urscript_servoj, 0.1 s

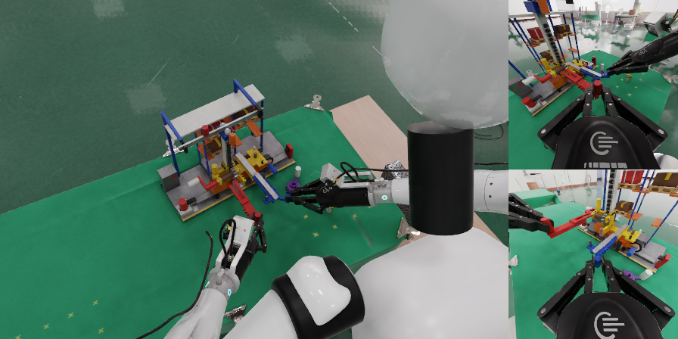R joints 40 -50 -57 70 -20 -23 -39, 431 -22 104, 57 71 -43, 78 -63 0, 15. L joints -15 44 33 -78 15 31 48, 383 106 153, 65 -66 -37, -71 -71 0, 16. Camera -133 351 1196, 52 -24 -82, -42 -91 0
servoj([0.6962, -0.8802, -0.9882, 1.2171, -0.3520, -0.3929, -0.6874]) # right
rq_move(216) # right
servoj([-0.2657, 0.7731, 0.5839, -1.3685, 0.2552, 0.5354, 0.8418]) # left
rq_move(214) # left

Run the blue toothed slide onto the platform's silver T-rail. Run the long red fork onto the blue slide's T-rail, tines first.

servoj([0.7190, -0.8908, -0.9997, 1.1978, -0.3548, -0.3939, -0.6728]) # right
rq_move(255) # right
rq_move(255) # left
